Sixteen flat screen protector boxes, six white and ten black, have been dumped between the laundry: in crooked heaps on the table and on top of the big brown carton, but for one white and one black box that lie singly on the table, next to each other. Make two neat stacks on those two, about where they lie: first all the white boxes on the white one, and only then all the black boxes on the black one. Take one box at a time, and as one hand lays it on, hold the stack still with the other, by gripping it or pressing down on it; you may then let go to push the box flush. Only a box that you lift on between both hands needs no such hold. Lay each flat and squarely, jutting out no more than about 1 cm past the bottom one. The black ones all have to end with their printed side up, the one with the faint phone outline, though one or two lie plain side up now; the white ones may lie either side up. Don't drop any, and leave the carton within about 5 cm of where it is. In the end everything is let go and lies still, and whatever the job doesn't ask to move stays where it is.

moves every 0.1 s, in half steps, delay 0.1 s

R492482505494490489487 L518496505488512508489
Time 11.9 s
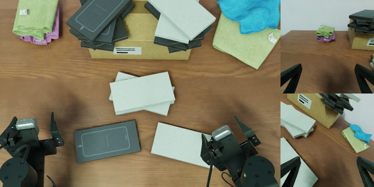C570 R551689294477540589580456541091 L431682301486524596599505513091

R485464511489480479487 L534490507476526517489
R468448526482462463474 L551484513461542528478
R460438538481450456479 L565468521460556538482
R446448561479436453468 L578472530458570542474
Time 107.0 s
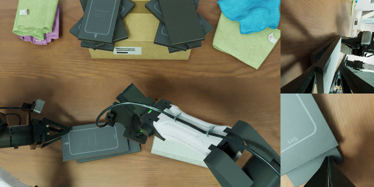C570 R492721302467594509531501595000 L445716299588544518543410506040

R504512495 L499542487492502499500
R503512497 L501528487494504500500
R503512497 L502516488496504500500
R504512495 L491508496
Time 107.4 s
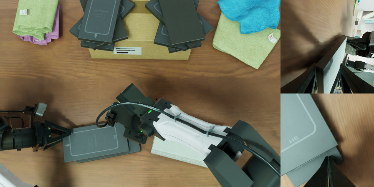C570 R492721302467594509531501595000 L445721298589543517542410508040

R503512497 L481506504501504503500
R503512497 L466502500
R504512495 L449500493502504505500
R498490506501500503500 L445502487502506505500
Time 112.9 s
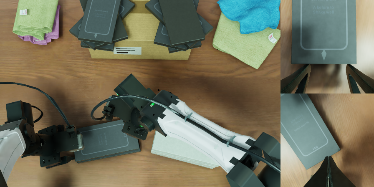C570 R492706302467594509531501595000 L449720288545589508518499402062

hold
hold
hold
hold
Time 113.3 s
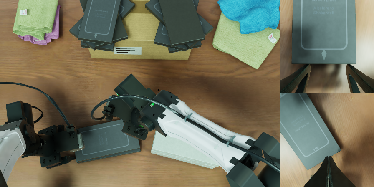C570 R492706302467594509531501595000 L449720288545589508519499402062

R500508496494510498500 L481490504
R498514493490520494500 L465480508504498501500
R500512494486536492500 L456464513506496500500
R500512494484548492500 L455450521510496502500
R501510492482560491500 L466442549511476498496
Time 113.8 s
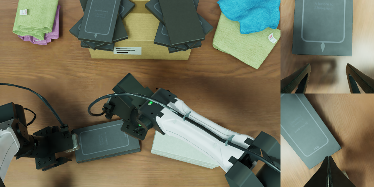C570 R493706302470595509540504592000 L446718287546588507523495403062

R501508492482568491500 L476442574514454492500
R501508492483574489500 L493444591506426479492
R503508493484578487500 L507448597498406467494
R503508493485580488500 L514452596489394455492
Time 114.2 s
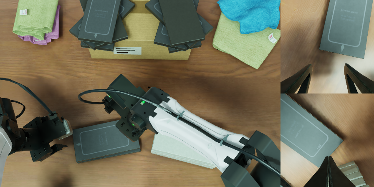C570 R493705300480598508569509572000 L443710299546584527550501413053

R504508495488582487500 L518458586485390445494
R504508495492576488500 L515462583480390434492
R504508495494572489500 L512464580481390428494
R504508495495562490500 L508464585479392421492
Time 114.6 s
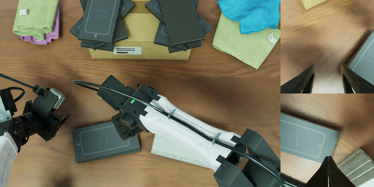C570 R493704300487599508588508547000 L443703314545572552582490443044

R503510497497556490500 L505466581479394415494
R503512499499540491500 L498470578479398410492
R503512499498526493500 L493476579478400406494
R503512499500514496500 L488482577481404400493
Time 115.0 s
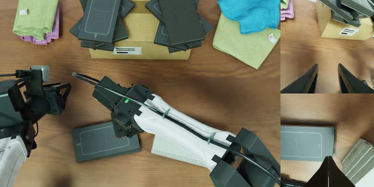C570 R494704299493599508597505525000 L445693329541552575588456482033

R501514498500508496500 L482482579486406398495
R501514498500506496500 L478472586492410394500
R501514498500504496500 L473460592499414392500
R501510498 L470468589502422396500
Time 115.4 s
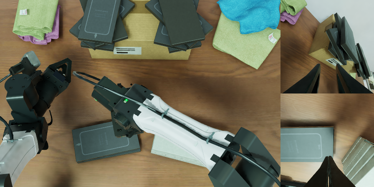C570 R494704299494599508598504521000 L447687342531532590557418510027

R501506498 L468468588506426402500
L473484582504442424500
L479494578501456447500
L481496570501470470500
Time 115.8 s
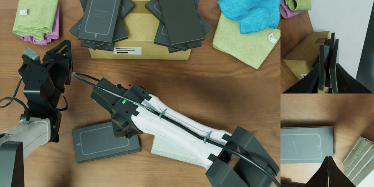C570 R494705299495600509598503520000 L448685355515520597509402519027

L487494561501480485500
L486492542503486493500
L487494529503488499500
L486496520502490501500
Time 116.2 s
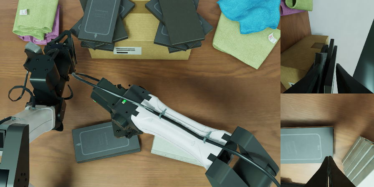C570 R494705299495600509598503520000 L448685360512520597501402520027

L486494518504490501500
L486494518504490501500
L486494518503490503500
L489494513501492503500
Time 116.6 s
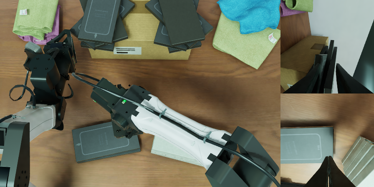C570 R494705299495600509598503520000 L448685361510519598500402519027

L493494508
L497500503
hold
L500504500
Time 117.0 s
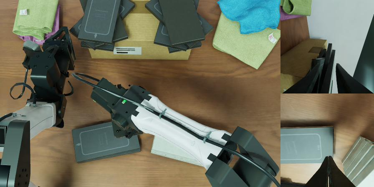C570 R494705299495600509598503520000 L447684362507518598500402518027

hold
hold
hold
hold
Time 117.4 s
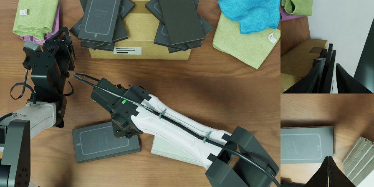C570 R494705299495600509598503520000 L447684362507519598500402519027

L498498499
L494496498
L494496498
L494494498
L496494499
L498494499
L498494499
L498494499
L498494499
L498494499
L498494499
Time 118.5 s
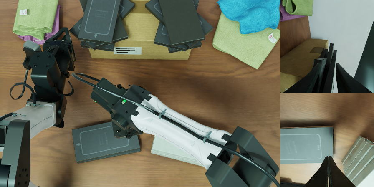C570 R494705299495600509598503520000 L447684362507519598501402519027

L498494499
L496494499
L496494499
L498494499
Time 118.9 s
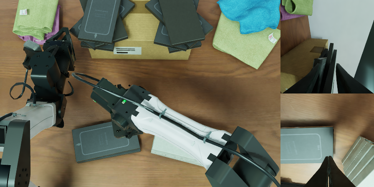C570 R494705299495600509598503520000 L447684362508519598501402519027

L498494499
L499494497
L499496497
L500498500
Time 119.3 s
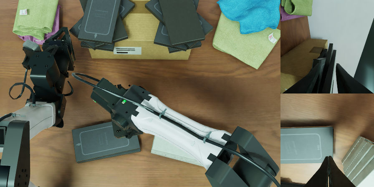C570 R494705299495600508598503520000 L446684362507519598501402519027

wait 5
L522502498500506500500
L538502495500510500500
L549502495500512500500
L550504493500512500500
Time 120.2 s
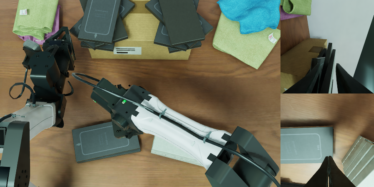C570 R494705299495600508598503520000 L448683362509518598501402518027

L545504494500512500500
L539504494500510500500
L536504495500508500500
L534504494500508500500
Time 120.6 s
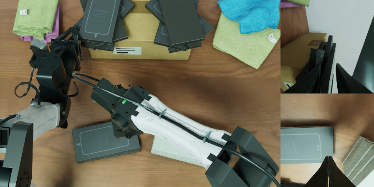C570 R494705299495600508598503520000 L453683362513518597502402518027

L527504496500506500500
L526504495
L527504496500506500500
L528504494500506500500
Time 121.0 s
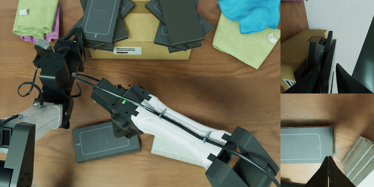C570 R494705299495600508598503520000 L456683361515518597502402518027

L521504495
L517504496
L514504497
L512504496
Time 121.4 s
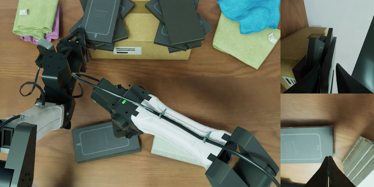C570 R494705299495600508598503520000 L458683361517518597503402518027

L510504497
L503506499
L501506498
L500506500
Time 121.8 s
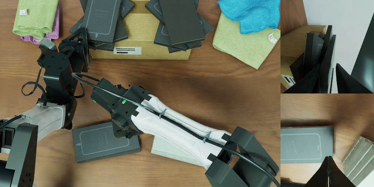C570 R494705299495600508598503520000 L459683361518518597503402518027

L501508498
L501508498
L498508499
L498508499
L498508499
L498508499
L498508499
L498508499
L498506499
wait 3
L499502497
L500500496
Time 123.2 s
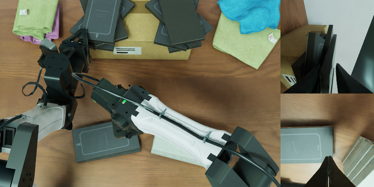C570 R494705299495600508598503520000 L459684361518518597503402518027

hold
L501496498
L502494501
L502494501
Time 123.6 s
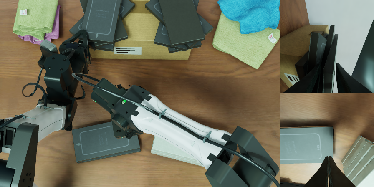C570 R494705299495600508598503520000 L459685360518519596503402519027

L504474506504496500489
L504454512507494498489
L505448510507494498493
L503442508505496498500
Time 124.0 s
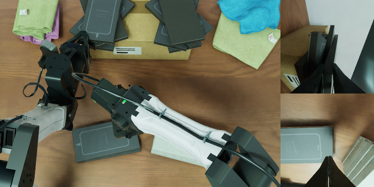C570 R494705299495600508598503520000 L460684360517520597503402520017

L502436507508498497483
L501430509510498497483
L500442506505498498486
L500456504503498497487
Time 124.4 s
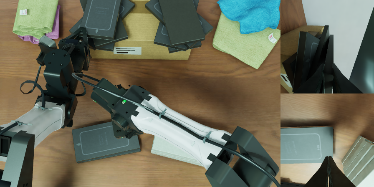C570 R494705299495600508598503520000 L460679361516520597503402520013

L500444504508498497487
L500432504512498496488
L490414505511502498490
L480398503511506498490
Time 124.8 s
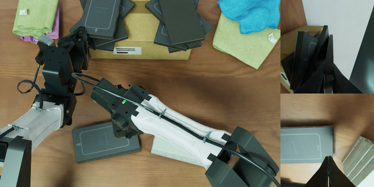C570 R494705299495600508598503520000 L459678360516522596504402522013

L462394487503526503490
L444394472496544509490
L433392440494564510490
L440396412495578509490
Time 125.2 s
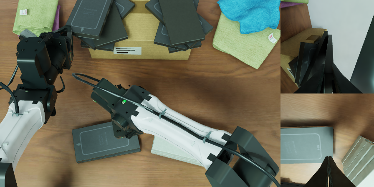C570 R494705299495600508598503520000 L449672356522534591507406533013

R505530498 L449404388503584510490
R510562495499500497500 L458414375512584509490
R510564495 L468444376520578514490
R504552500 L470466383531572520490
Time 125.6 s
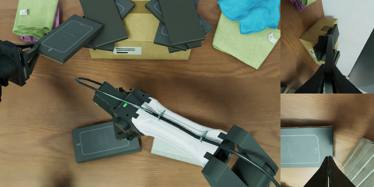C570 R495711298496600508598503520000 L433666338548549573517413547013

R498530506 L480496396536568529490
R495518507 L483524405539566539490
R496514505501500503500 L498550405538572536490
R496512505 L509568400535574531490
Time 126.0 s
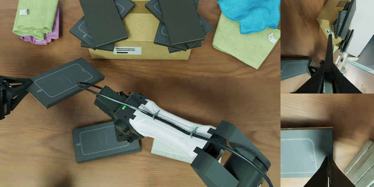C570 R495716298497600507598502520000 L431673316566553553532416545013

R499512504 L526578405537576516490
R498512506 L539588404532574501490
R498512506 L555580425530564490490
R498514506501502503500 L562570445528550483490
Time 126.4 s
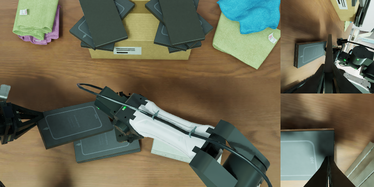C570 R495717298496600508598502521000 L436687300581551529545414525013

R498514506 L554548472524530488490
R499512504 L544534491518516492490
R499512504 L524510505513504494490
R499510504 L514496508505498491490
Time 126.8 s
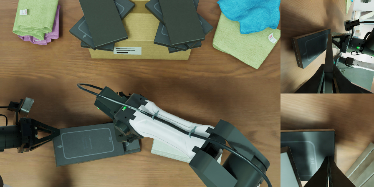C570 R494718298496600508598502521000 L444697293587546517545411510012

R499510504 L506490511505496491490
R499510504 L506490511505496493490
R499510504 L507490509503496493490
R499512504 L505490508503496493490
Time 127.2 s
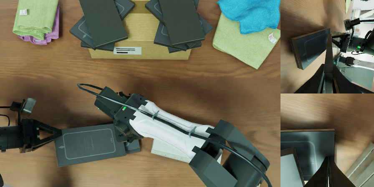C570 R494718298496600508598502521000 L445697294588545517544411508012

R499510504 L503492508502496494490
R499510504 L502494505
R499510504 L503496503
R499512504
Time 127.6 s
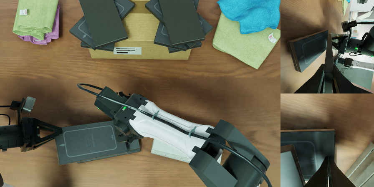C570 R494718298496600508598502521000 L445696295588543519542410508012

R499510504
R499510504
R499510504
R499512504
R499512504 L503504503
R499510504 L507508509498502499490
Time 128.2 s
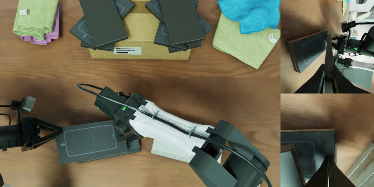C570 R494718298496600508598502521000 L445696295589542519541409507012

R499510504 L507512509
R499512504 L506514507
R499510504 L503512508497500501490
R499512504 L504514506
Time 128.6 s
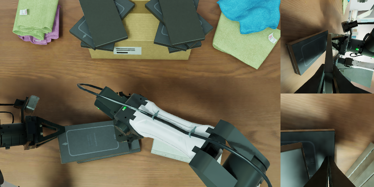C570 R494718298496600508598502521000 L447698296589542517541409507012

R499512504 L503518508496502500490
R499510504 L503520510
R499510504 L505520508
R499512504 L505518508497502501490
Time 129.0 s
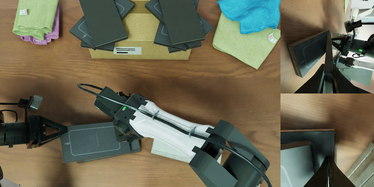C570 R494718299496600508598503521000 L448701297589542515542409507012

R499510504 L505510504496502499514
R499510504 L502508501496502500509
R499510504 L490506509500504504515
R499512504 L480506518503508508507
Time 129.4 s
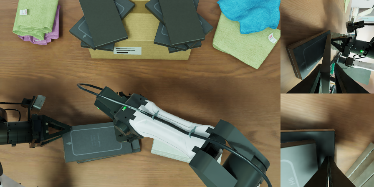C570 R494718299496600508598503521000 L449702297590541514541409508024

R499510504 L475526514503504508516
R499510504 L474548505507502509512
R499510504 L477560498505502508506
R499512504 L481560493500502506500
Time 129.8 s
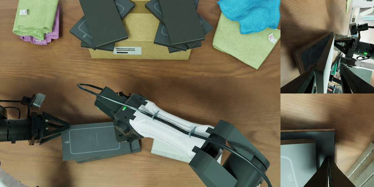C570 R494718299496600508598503521000 L447706299590542513542409507040

R499512504 L484554492
R499510504 L486552492
R499512504 L489546489499502504518
R499510504 L492542486496500500518
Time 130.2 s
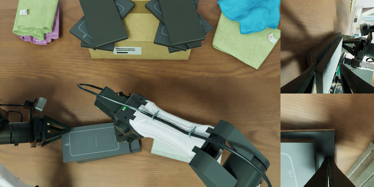C570 R494718299496600508598503521000 L446714299590543513542409508045

R499510504 L485526494499502502509
R499512504 L476512506504502506500
R499510504 L458502503506502507500
R499510504 L442498499506502507500
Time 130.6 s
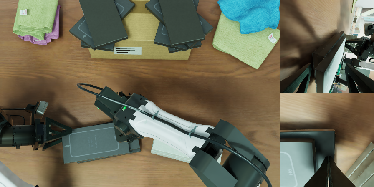C570 R494718299496600508598503521000 L445717298591541512540409511059

R497490507503500503500 L437502491505504508500
R496468511507500505500 L439506487507506509500
R496454509505500504500 L455510489509508510500
R496440509505502504500 L468512490507508509500
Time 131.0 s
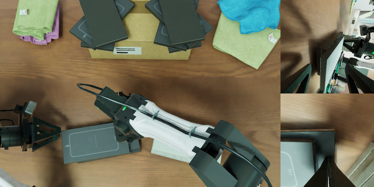C570 R495717298497600507598502521000 L437715297591540514538408512059

R493420512506502507500 L471506487526528523500
R486404518509502510500 L463500484546544537500
R484412519510502513500 L475506475557556541500
R484426519511502511500 L491510467559562542500
